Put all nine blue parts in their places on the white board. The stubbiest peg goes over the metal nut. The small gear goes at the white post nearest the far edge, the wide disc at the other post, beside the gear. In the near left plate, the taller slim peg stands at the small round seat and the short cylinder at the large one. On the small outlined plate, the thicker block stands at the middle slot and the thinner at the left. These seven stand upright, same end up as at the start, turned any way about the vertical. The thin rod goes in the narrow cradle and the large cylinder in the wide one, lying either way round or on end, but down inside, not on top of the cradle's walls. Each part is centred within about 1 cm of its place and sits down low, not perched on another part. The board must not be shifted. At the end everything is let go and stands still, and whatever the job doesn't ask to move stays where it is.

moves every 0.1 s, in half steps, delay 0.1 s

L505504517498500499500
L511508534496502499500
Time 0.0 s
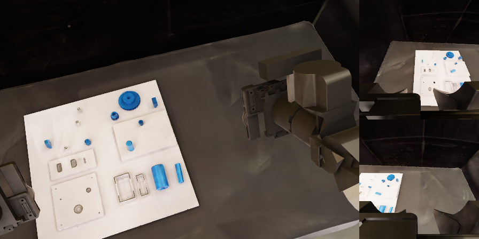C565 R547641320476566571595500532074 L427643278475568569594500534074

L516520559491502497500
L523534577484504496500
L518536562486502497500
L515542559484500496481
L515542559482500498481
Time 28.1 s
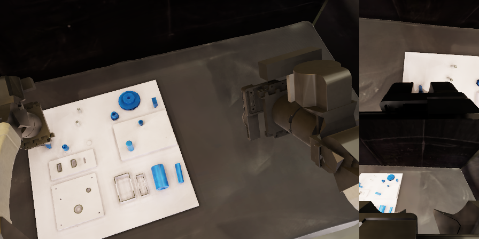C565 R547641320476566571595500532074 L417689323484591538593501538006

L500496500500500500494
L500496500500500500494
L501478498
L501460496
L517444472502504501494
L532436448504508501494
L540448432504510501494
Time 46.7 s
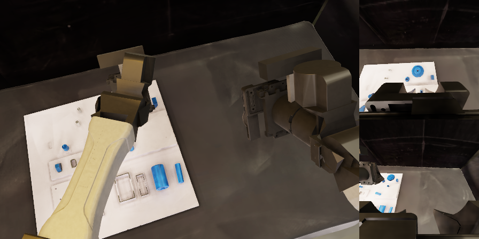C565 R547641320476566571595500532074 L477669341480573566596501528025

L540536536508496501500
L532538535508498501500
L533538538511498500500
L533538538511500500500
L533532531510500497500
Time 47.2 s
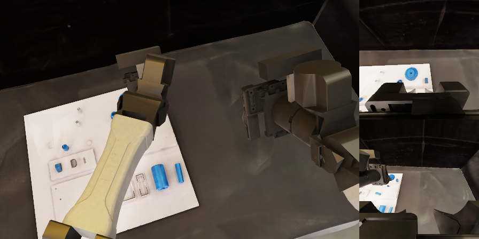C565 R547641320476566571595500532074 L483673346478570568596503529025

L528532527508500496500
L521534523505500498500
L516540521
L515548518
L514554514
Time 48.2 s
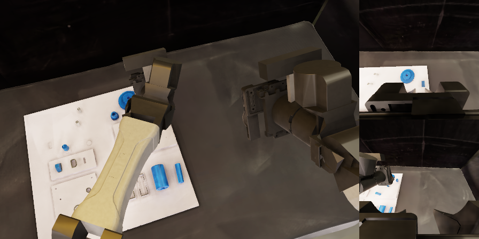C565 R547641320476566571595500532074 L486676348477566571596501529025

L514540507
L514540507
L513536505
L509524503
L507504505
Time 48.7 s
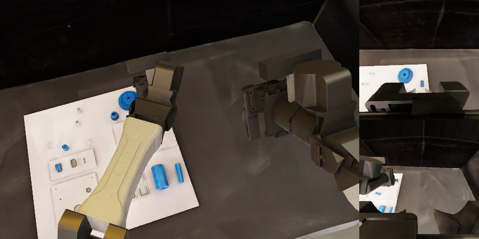C565 R547641320476566571595500532074 L487681349477568570596502529025

L502490505
L502486505505500498500
L502486505
L501488503
L500490500
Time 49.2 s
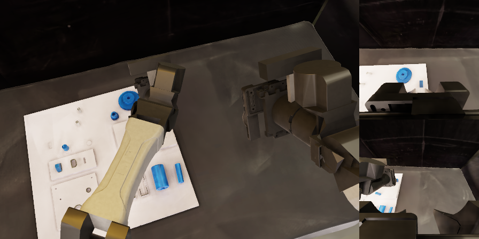C565 R547641320476566571595500532074 L487682349478567571596501529025

L500490500
L500492500
L500492500
L501492498
L501492498
L499492497
L500492500
L501492498
L501492498
L501492498
L498492499
L500494500
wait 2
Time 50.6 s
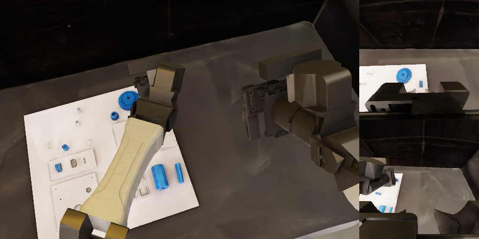C565 R547641320476566571595500532074 L487681349478567571596501529025

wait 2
L498512506
L498520512
L496526516501498498500
L496526516
L498532518
L499538521
L499544521
L499550521497496501500
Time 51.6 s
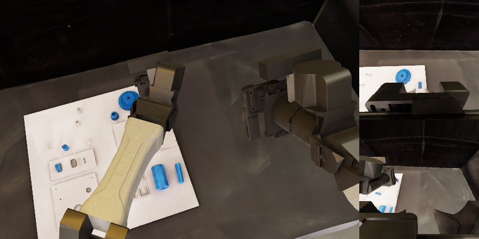C565 R547641320476566571595500532074 L488680351479566572596499529025

L496558518
L494560515495496502500
L491556507495496502500
L492550505495496502500
L490548505495496502500
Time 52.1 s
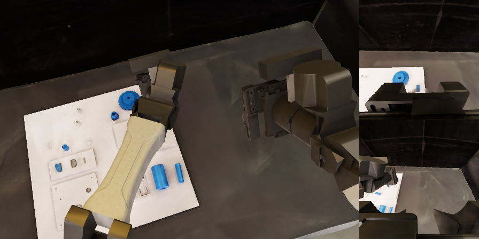C565 R547641320476566571595500532074 L489681353479565573596498529025

L490550505492498504500
L490550503492498504500
L490546503494498504500
L491530501
L493508502
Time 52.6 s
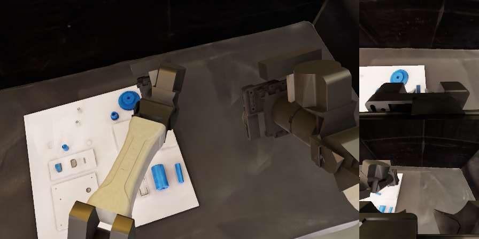C565 R547641320476566571595500532074 L488687353478567571596499530025

L497496503
L497494501
L497494501
L500496500
hold
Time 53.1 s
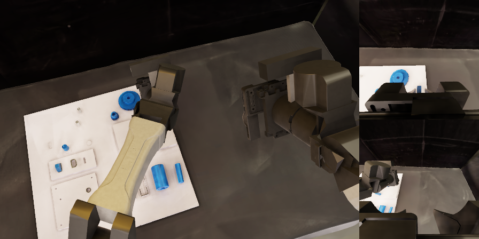C565 R547641320476566571595500532074 L488688354478566572595500530025

hold
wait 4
L501498498500500500475
L501498498500500500475
L501498498500500500487
L501498498498500499492
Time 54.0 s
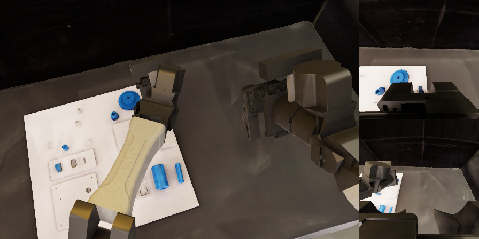C565 R547641320476566571595500532074 L488688354477566572595500531009

L499498497498500499492
L499498497498500499492
L499480497
L498462495
L478440479
L461422468
L439422452
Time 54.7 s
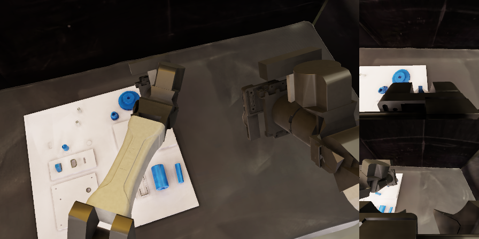C565 R547641320476566571595500532074 L486686352477568570595501531009

L430420453507502498492
L435426461512502496492
L442442466512504496492
L448454468512506496492
L450462467512508496492
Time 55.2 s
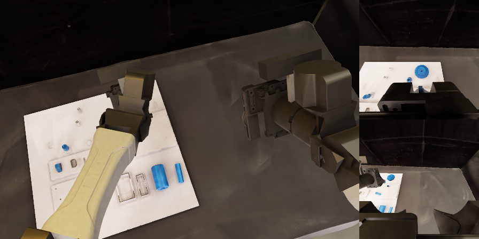C565 R547641320476566571595500532074 L471678339474569568594503533009

L445464465512506496492
L442460466512506496492
L445460469514506497492
L445464469514506497492
L444470467514508497492
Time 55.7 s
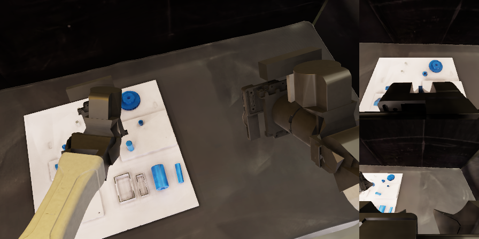C565 R547641320476566571595500532074 L458676328474569567594503534009

L447476465511508498492
L443482464511508498492
L444486467511508498492
L450490469511508498492
L469484486511508500492
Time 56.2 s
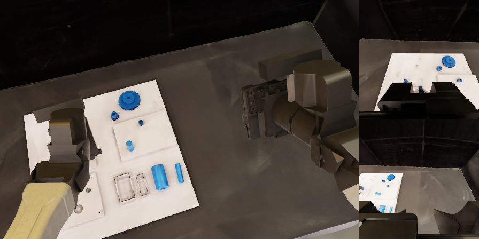C565 R547641320476566571595500532074 L444677317474569568594502534009

L479488494511508500492
L484492498513508500492
L486498493511508498492
L484498492509506499492
L485490501511506500492
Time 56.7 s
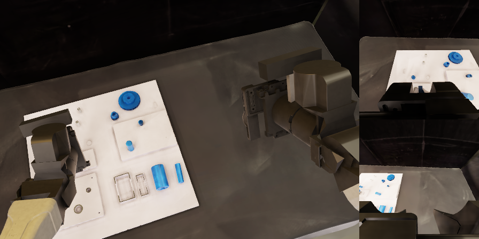C565 R547641320476566571595500532074 L438681312475569568594501533009

L493486508513506500492
L500488513513506500492
L502492511511506500492
L502496511509504499492
L500500511509504499492
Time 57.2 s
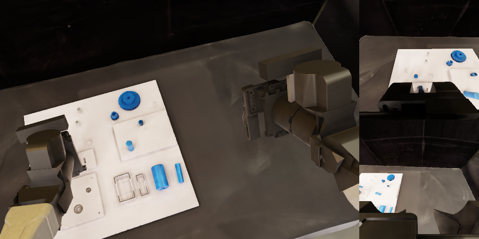C565 R547641320476566571595500532074 L437683311476567570595501532009

L501502509507504498492
L501500509505504498492
L501498509
L501498509
L501498509
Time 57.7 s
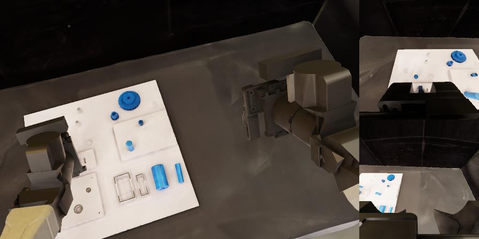C565 R547641320476566571595500532074 L436683312476566571595500532009

L502498507
L502498507
L500500504
hold
hold
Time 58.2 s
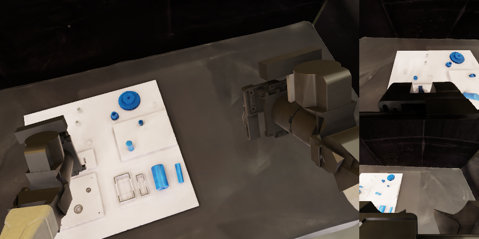C565 R547641320476566571595500532074 L437683313477565572595499531009

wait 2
L500506496
L497510490
L497514486
L497516484
L497512484
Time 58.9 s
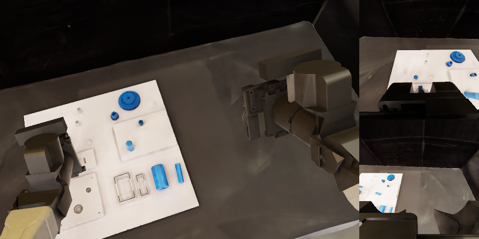C565 R547641320476566571595500532074 L436684312477565572595499531009

L498504489
L498500493
L499494497
L501490498
L501490498
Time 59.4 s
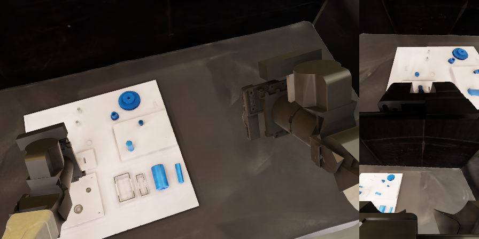C565 R547641320476566571595500532074 L436686310477566571595500531009

L501490498
L501492498
L501492498
L501490498
L501490498
L500490500
L500494500
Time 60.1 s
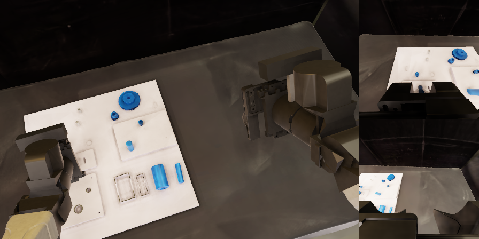C565 R547641320476566571595500532074 L436686310477565572595499531009

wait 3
L501508498
L501514496496500499492
L501516496
L501522496494500498492
L502528494492500499492
L502530494492500499492
L500534494492500499492
L501538492490500498492
L503538492490500498492
L501538492490500498492
L501536492490500498492
L502534494492500499492
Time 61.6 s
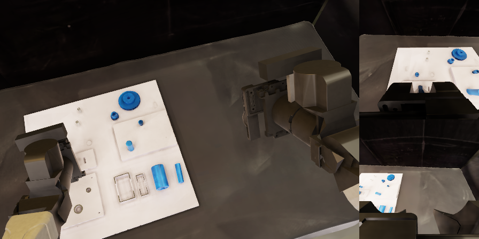C565 R547641320476566571595500532074 L436686310477565572595499531009

L500534494492500499492
L500534494492500499492
L502530494492500499492
L503520492494500498492
L502512494
L500512494
